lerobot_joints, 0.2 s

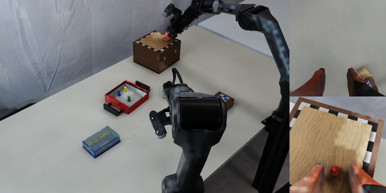R joints -5 134 -114 27 45 -42, 595 -285 129, 58 25 -78, 38 -92 -1, 27. L joints -34 77 -35 -22 31 -87, 178 87 111, 20 -39 -90, 84 -40 36, 26. Camera -301 715 870, 56 -54 -63, -70 -72 0
{"right_j1.pos": -5.3, "right_j2.pos": 133.6, "right_j3.pos": -113.6, "right_j4.pos": 27.5, "right_j5.pos": 44.7, "right_j6.pos": -42.0, "right_grip.pos": 27, "left_j1.pos": -34.2, "left_j2.pos": 76.9, "left_j3.pos": -34.8, "left_j4.pos": -22.1, "left_j5.pos": 31.0, "left_j6.pos": -86.8, "left_grip.pos": 26}

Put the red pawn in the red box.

{"right_j1.pos": -4.9, "right_j2.pos": 133.3, "right_j3.pos": -113.1, "right_j4.pos": 28.3, "right_j5.pos": 43.5, "right_j6.pos": -42.9, "right_grip.pos": 28, "left_j1.pos": -34.2, "left_j2.pos": 76.9, "left_j3.pos": -34.8, "left_j4.pos": -22.1, "left_j5.pos": 31.0, "left_j6.pos": -86.8, "left_grip.pos": 27}
